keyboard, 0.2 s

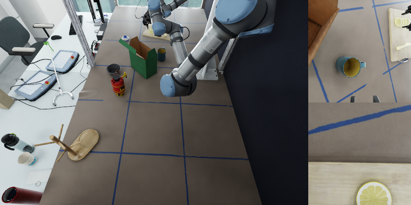R -21 951 1656, 0 100 0, -96 0 27, 75. L 55 680 1126, 17 87 47, 31 -50 81, 30. Camera 1008, 1 82 57, 100 -1 0

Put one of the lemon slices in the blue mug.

R> d1 f8 L> a3 f11 w32 x1
